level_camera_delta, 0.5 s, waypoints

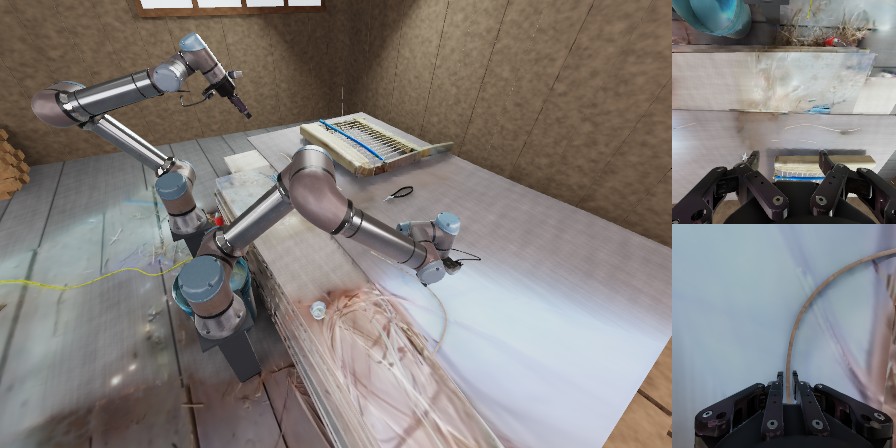R 355 855 648, -1 100 0, -85 -1 -53, 15. L -390 397 1196, 38 88 27, -54 -2 84, 88. Camera 919, 0 65 76, 100 0 0

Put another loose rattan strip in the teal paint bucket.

R500514500500500500499
